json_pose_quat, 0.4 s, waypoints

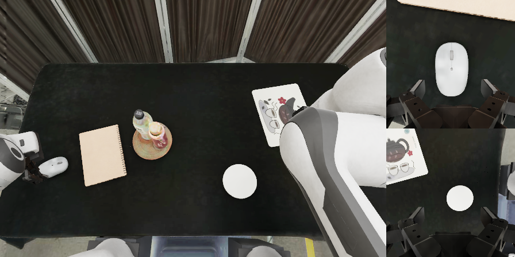R 326 -256 303, -2 3 -100, -100 3 2, 85. L 293 533 62, 0 0 -100, -88 -47 0, 85. Camera 147 -12 854, 37 2 -93, 5 -100 0
{"right": {"position": [0.326, -0.256, 0.303], "rotation": [0.003, -0.697, 0.716, 0.016], "gripper": 0.085}, "left": {"position": [0.293, 0.533, 0.062], "rotation": [0.000, 0.858, -0.513, -0.002], "gripper": 0.085}}

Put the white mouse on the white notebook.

{"left": {"position": [0.300, 0.525, 0.028], "rotation": [-0.001, 0.859, -0.513, -0.001]}}
